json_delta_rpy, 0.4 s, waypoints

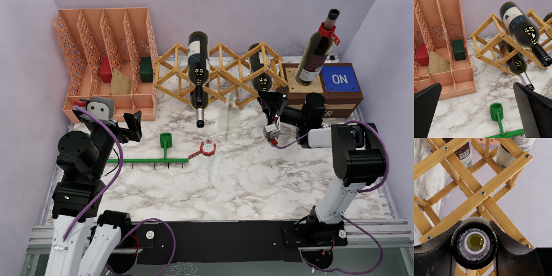R 430 -150 153, 41 91 -7, -1 9 100, 31. L 249 256 339, 98 -20 0, -20 -98 0, 86. Camera -170 42 941, 49 -1 -87, -1 -100 0

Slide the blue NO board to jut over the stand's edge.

{"right": {"position": {"x": -3.2, "y": 2.2, "z": -19.8}, "rotation": {"roll": 0.2, "pitch": 5.4, "yaw": 0.0}, "grip": 0.95}, "left": {"position": {"x": 0.2, "y": 0.0, "z": -0.1}, "rotation": {"roll": 0.1, "pitch": 0.1, "yaw": 0.0}}}
